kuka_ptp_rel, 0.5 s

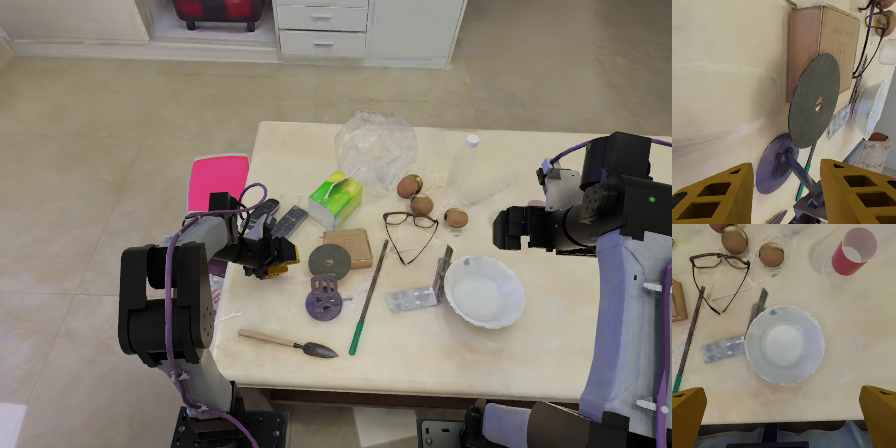R joints -13 78 98 -84 -5 -11, 273 -278 299, 45 -1 -89, -2 -100 0, 93. L joints 8 101 60 -41 48 -8, 329 150 71, 18 -72 -67, 14 -65 74, 36. Camera -88 39 827, 57 1 -82, 4 -100 1

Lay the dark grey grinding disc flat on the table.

L: PTP_REL {A1 -0.09, A2 0.21, A3 -8.10, A4 12.08, A5 3.46, A6 -7.50}
L: GRIP(36.2)
